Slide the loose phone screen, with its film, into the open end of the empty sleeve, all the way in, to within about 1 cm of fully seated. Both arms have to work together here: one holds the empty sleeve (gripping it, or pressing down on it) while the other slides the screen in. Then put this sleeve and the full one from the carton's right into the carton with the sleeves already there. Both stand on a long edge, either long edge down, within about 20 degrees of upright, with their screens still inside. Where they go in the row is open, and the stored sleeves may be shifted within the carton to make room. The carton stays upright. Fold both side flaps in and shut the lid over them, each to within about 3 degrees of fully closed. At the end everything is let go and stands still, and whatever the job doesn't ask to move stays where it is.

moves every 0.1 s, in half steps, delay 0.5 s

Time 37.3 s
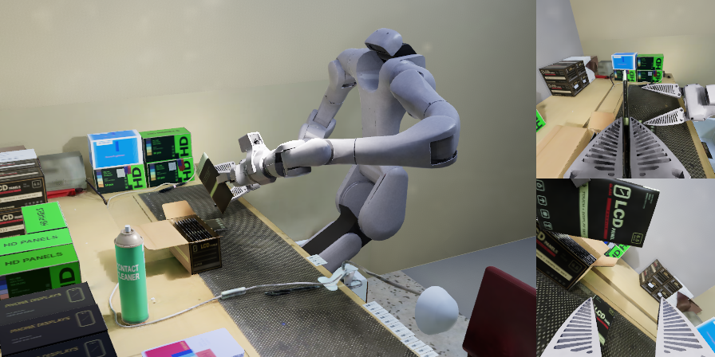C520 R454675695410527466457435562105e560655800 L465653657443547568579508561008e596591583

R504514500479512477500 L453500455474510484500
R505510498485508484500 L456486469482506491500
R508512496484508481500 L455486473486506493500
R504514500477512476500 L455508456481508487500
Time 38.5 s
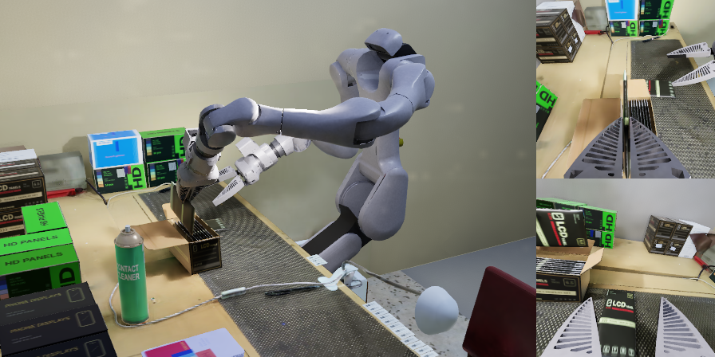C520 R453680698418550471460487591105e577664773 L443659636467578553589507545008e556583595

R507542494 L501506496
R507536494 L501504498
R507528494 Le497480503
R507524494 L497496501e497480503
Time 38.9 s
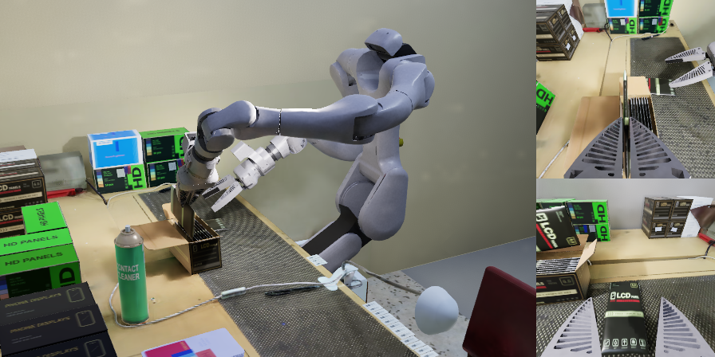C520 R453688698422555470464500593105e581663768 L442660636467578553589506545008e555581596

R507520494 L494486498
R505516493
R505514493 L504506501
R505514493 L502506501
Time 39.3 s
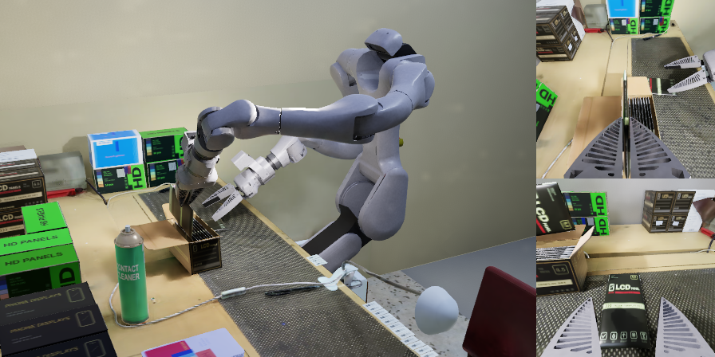C520 R453695698422555470464500593105e582663773 L443661635468578553589506545008e555580596

R507514492 Le496484505
R507514492 Le496482505
R507510492 L495490496
R505506493
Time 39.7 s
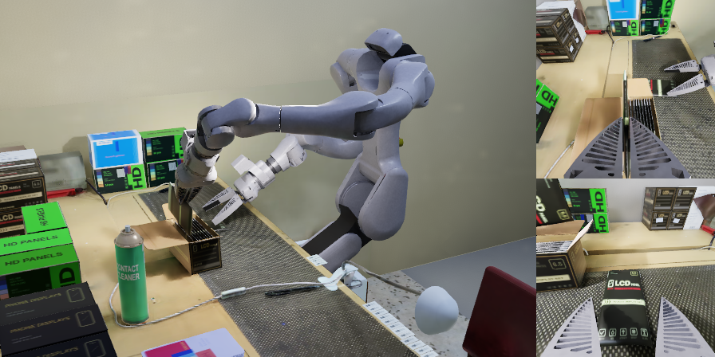C520 R453698698422555470464500593105e582663774 L442660635467578553589507545008e555578596

R505504493 L503504499
R505502493 L502504501
R505502493
R505502493
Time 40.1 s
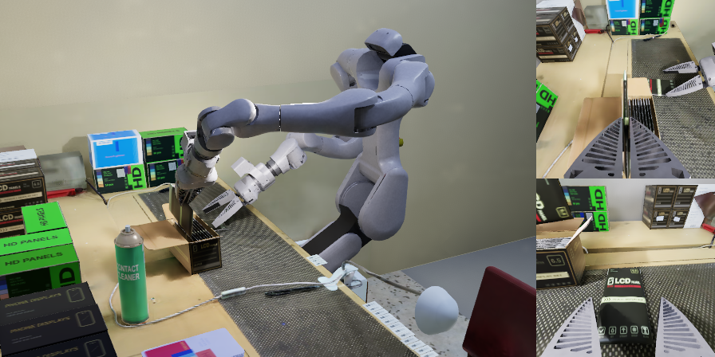C520 R453700698422555470464500593105e583663774 L442660635467578553589507545008e554577596

R504502495
hold
hold
hold
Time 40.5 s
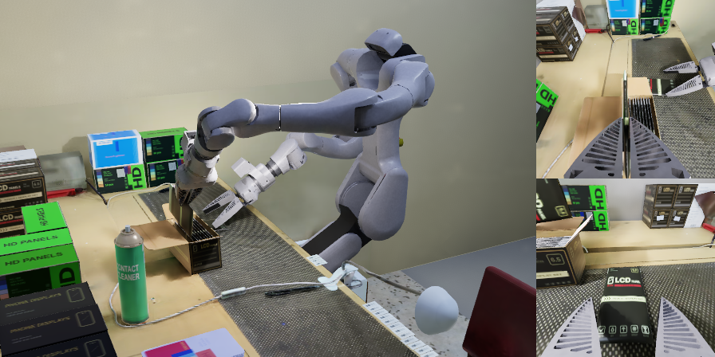C520 R453700698422555470464500593105e583663775 L442660635467578553589507545008e554576596

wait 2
R501510498 L500510500
R501518498 L503520499
R502518501 L504528501
R500514500 L504530500
R500510500 L507522494
R500506500 L509514488
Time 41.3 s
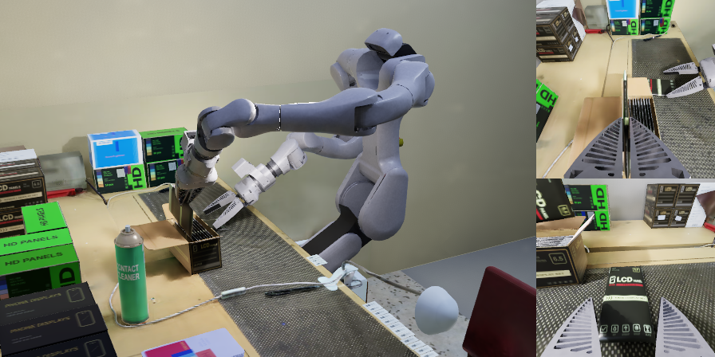C520 R453701697422555470464500593105e583663775 L442660635467578553589507545008e554576596

R500502500500500500495 L505512491497500497500
R500500500500500500495 L503518499491500495500e488486510
R500500500500500500490 L500518504489500494500e484482515
R500500500500500500490 L493506506491500497500
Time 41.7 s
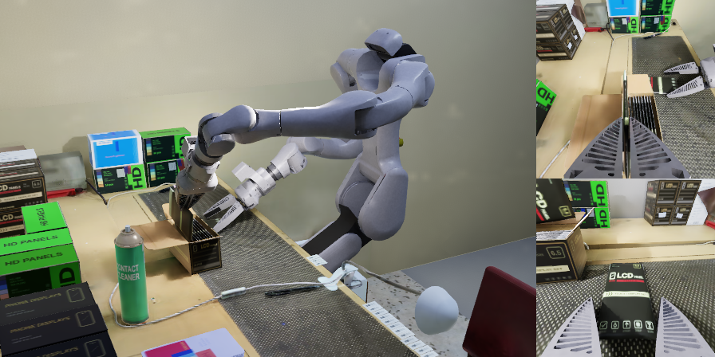C520 R454704697422555470464500593105e583662775 L442664635467578553589507545008e554578597

R500500500500500500490 L495508507491500495500
R500500500500500500490 L496514505491498495500
R500500500500500500490 L497526501492500497500
R500500500500500500490 L500538500
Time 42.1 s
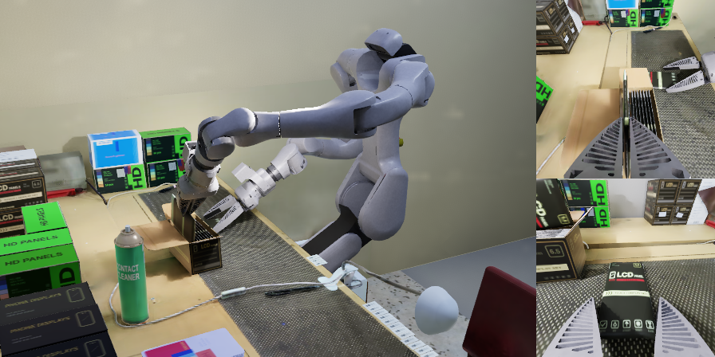C520 R454704697422555470464500593098e583662775 L443668634469580551589506545008e553578597

R500500500500500500495 L502546501
R500500500500500500495 L503548499
R505476504502496501495 L506538500
R511452506506494502505 L512528502
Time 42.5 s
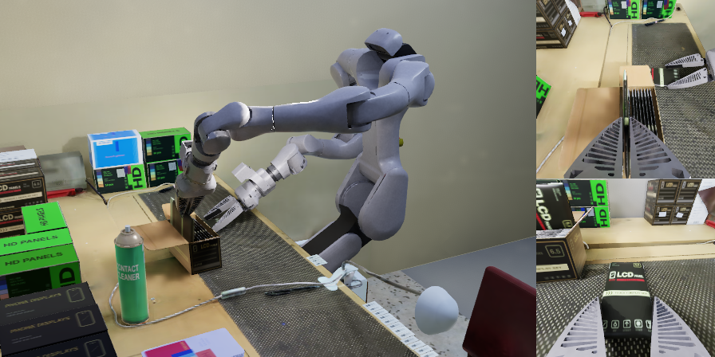C520 R454704697422555470464500593084e583662775 L442669635471583546589506545008e550576600

R522452516514484507500 L516522504
R532464523521476512500 L518522504
R538474529525472513500 L513526500
R540476530525470513500 L507530498
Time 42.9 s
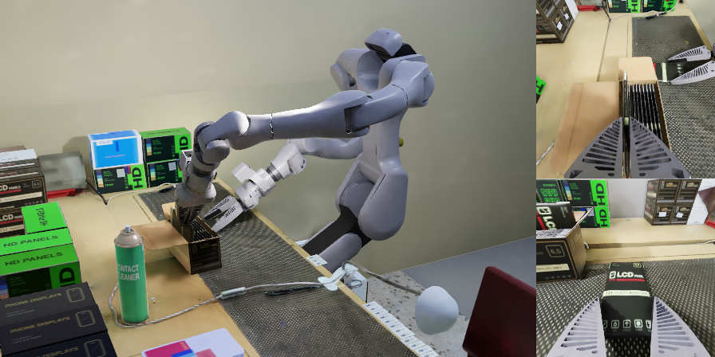C520 R454704697422555469463500593084e583662776 L442677636471584546589506545008e549579601

R536478528524470515500 L503522497500498500514
R535478526525470518500 L503510499499500502505
R534476519523472519500 L504504500
R531474516520472520500 L504504501
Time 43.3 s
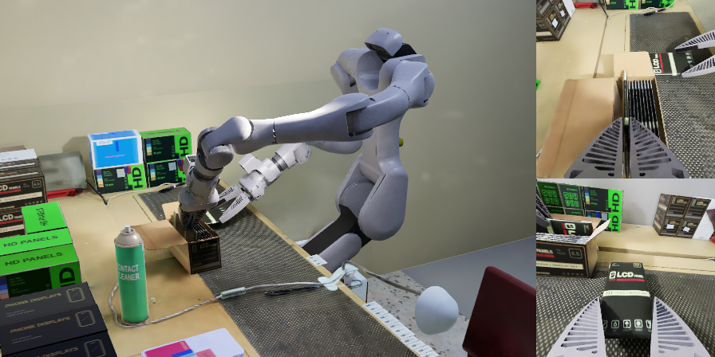C520 R459696698424554465452489587084e582660785 L444680637471584546589507545008e550580599

R526478512519472518500 L506474502e506478496
R524482509517472517500 L511444504e514464490
R517484506512480513500 L504438501
R520486503512480515500 L503468499
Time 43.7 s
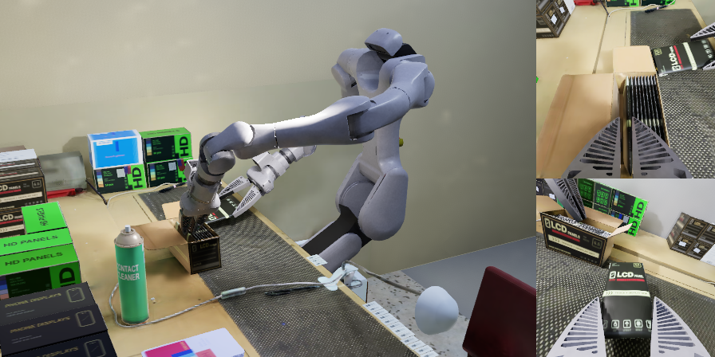C520 R468691702426552458437469572084e578652804 L444683637470584545589507545014e551581599

R519480501513474522500 L503492499
R522482498514470524500
R523488496515470523500
R519490494513470522500
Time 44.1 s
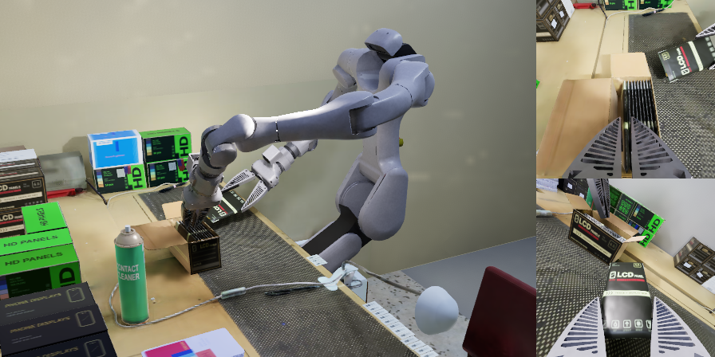C520 R473688704428549450430454555084e574640819 L445677638470584545589508545013e552578598

R518490492513468522500
R519494490511468523500e503464514
R520496486508470524500e519484507
R510496489506474524500
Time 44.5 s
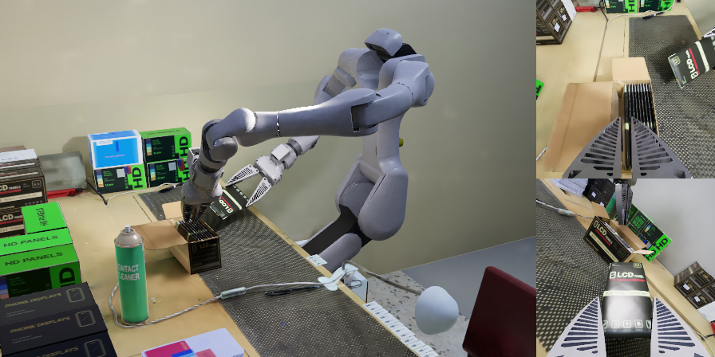C520 R476683704431543442431439538083e569627828 L445675637470584545589508545013e553577597

R502488484506472525500
R498488482504474523500e499508497 L517476513501500498514
R495488483501478520500e511522493 L532454523501498498514
R490484486500484517500 L533444521500498500509
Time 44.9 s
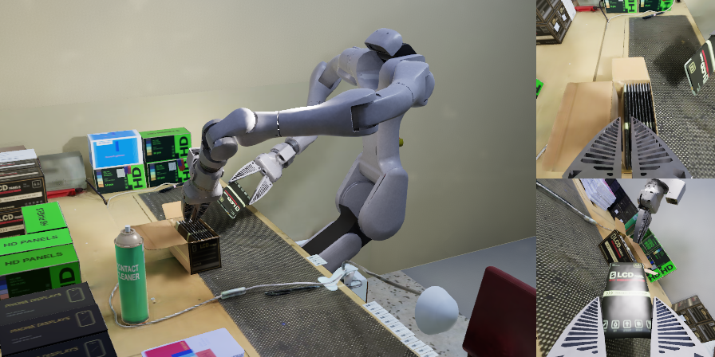C520 R479680702438536430437424517083e565617833 L446675637470584545589508545013e554577597

R489486483499482519500 L535448519500498500509
R491486478497480520500e492532486 L539448523502498501508
R484482479497480520500e502546482 L539452521502498501505
R479478477495482519500 L543458522
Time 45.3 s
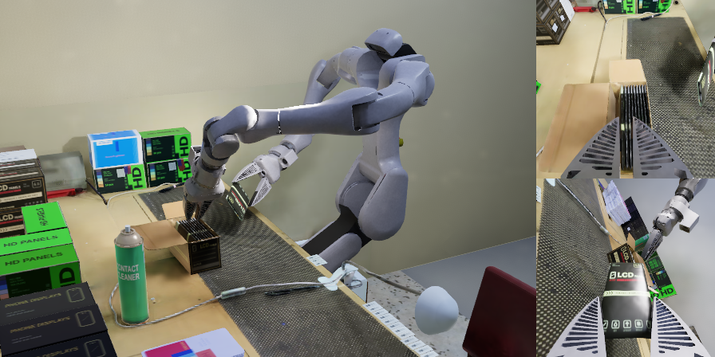C520 R481679698447529420448415503083e564615833 L448672639471584546589506545021e555575596

R479482475497482520500 L549460529501498498500
R476478474496482522500 L547466528
R474476473494482521500e480552467 L549478529501498498500
R472476471492480521500e477560459 L554486533
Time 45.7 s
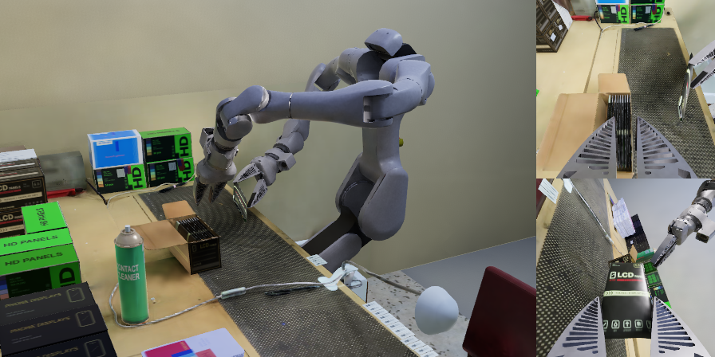C520 R481679695456524413459409496083e563620831 L456662645471584547589505546032e563570592

R476478472491482518500 L552492532503498499500e538514484
R468472465489480524500 L547508534e531522486
R468474460488476526500 L549536535
R467472469491484518500 L532528524
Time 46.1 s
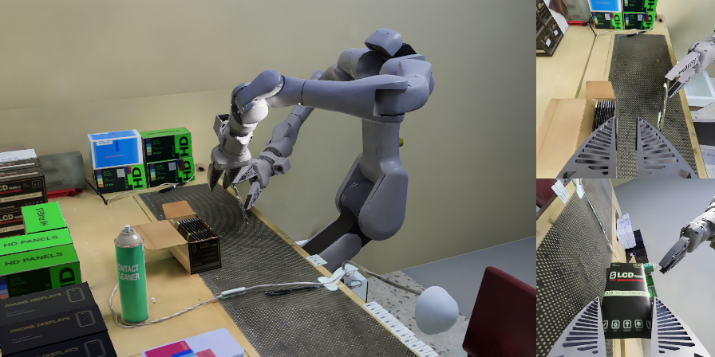C520 R480678691466518408471404492083e559627827 L466655651472583547588503547033e571567589

R467470469490486516500 L506526517
R478480468489482517500 L492530516
R473476469489484517500 L491532518
R476474478494492511500 L496520511
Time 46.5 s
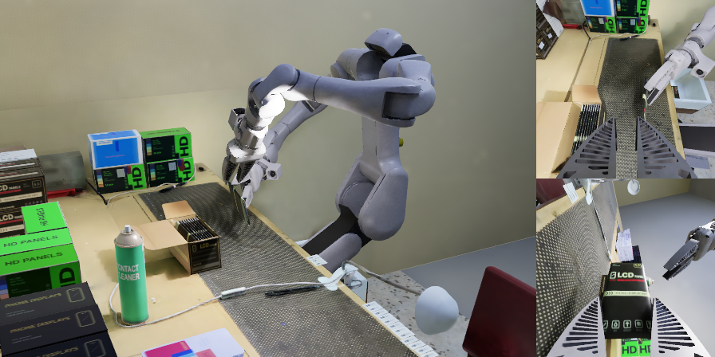C520 R478678685479510403485401493083e553637819 L476653659471583548588503548033e577568586

R485480488 L496516511
R495490496 L493518512
R497494497 L493518512
R499494497 L495514509
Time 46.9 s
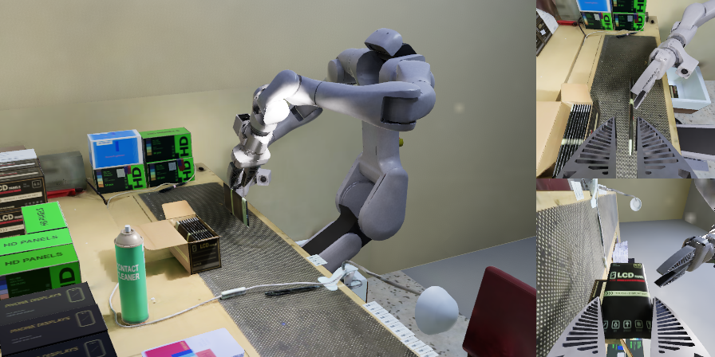C520 R475677680490503401497400497083e543644809 L477659662472583548588503548033e576570586

R498494499 L495512507
R498496499 L495512507
R498496499 L495512507
R498496499 L495512507
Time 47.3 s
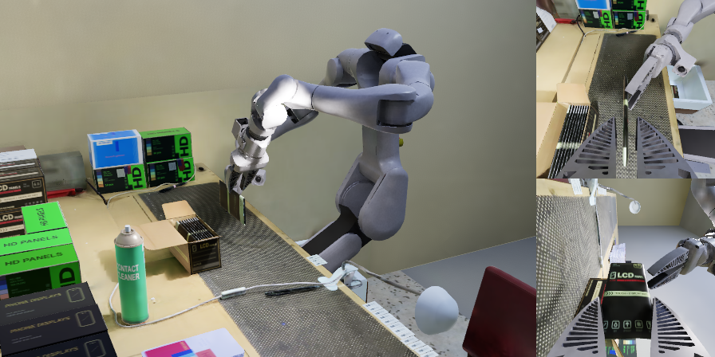C520 R473675678493502400500400498083e540645805 L476662664472583548588502548033e574572586

L495510507
L498508506
L499504502
hold
